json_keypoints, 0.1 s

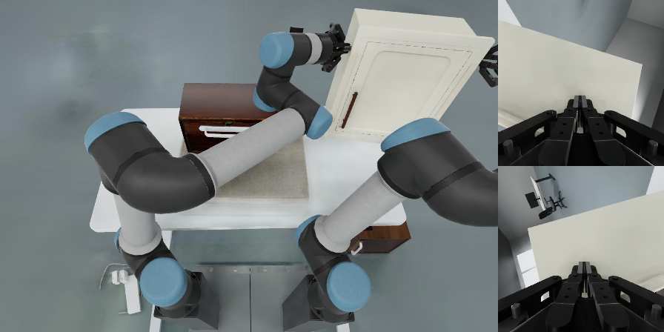R 552 -594 519, 70 62 -35, -50 7 -87, 1. L 590 -239 515, 55 -75 -36, 50 -6 87, 1. Camera -146 23 1050, 53 1 -85, 2 -100 1
{"right": {"points": [467.5, -668.4, 561.8, 556.9, -594.7, 528.6, 546.2, -593.3, 510.0]}, "left": {"points": [524.1, -148.9, 559.1, 595.2, -239.9, 524.6, 584.6, -238.7, 506.3]}}

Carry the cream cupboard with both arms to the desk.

{"right": {"points": [466.9, -666.5, 531.2, 555.8, -592.6, 497.4, 545.6, -591.3, 479.7]}, "left": {"points": [519.9, -157.0, 527.1, 589.4, -249.2, 493.0, 579.5, -248.1, 475.6]}}
